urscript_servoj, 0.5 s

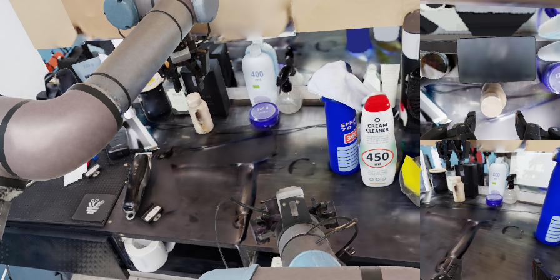R joints 116 -45 109 -213 -78 -186, 590 192 84, 66 56 -50, 64 -77 0, 87. L joints 100 -34 35 -86 -93 173, 791 558 139, -8 -7 -99, 29 -95 5, 54. Camera 87 -176 844, 53 54 -66, 54 -81 -23
servoj([2.0222, -0.7917, 1.8970, -3.7166, -1.3618, -3.2526]) # right
rq_move(1) # right
servoj([1.7387, -0.5929, 0.6042, -1.4998, -1.6287, 3.0248]) # left
rq_move(97) # left

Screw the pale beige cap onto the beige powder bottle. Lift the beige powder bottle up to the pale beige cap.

rq_move(2) # right
servoj([1.7358, -0.6198, 0.5909, -1.4640, -1.6290, 3.0215]) # left
